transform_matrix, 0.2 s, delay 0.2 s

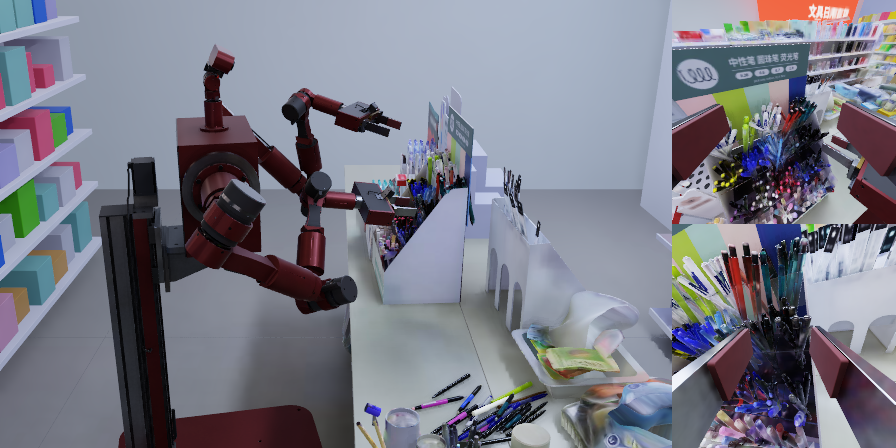R 560 78 292, 98 8 -18, 3 -97 -22, 49. L 553 247 479, 79 -57 -24, -59 -81 0, 92. Base. Camera -44 -1800 958, 19 92 -34, 98 -21 0
right matrix: 0.193 0.035 0.981 0.560 -0.213 -0.974 0.076 0.078 0.958 -0.223 -0.181 0.292; gripper: 0.049
left matrix: 0.192 -0.586 0.787 0.553 -0.141 -0.810 -0.569 0.247 0.971 -0.002 -0.238 0.479; gripper: 0.092
base: 0.000 0.000 0.000

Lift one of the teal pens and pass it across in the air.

right matrix: 0.254 -0.182 0.950 0.532 -0.409 -0.910 -0.065 0.033 0.877 -0.372 -0.306 0.323; gripper: 0.050
left matrix: 0.192 -0.586 0.787 0.553 -0.139 -0.810 -0.570 0.246 0.972 0.000 -0.237 0.479
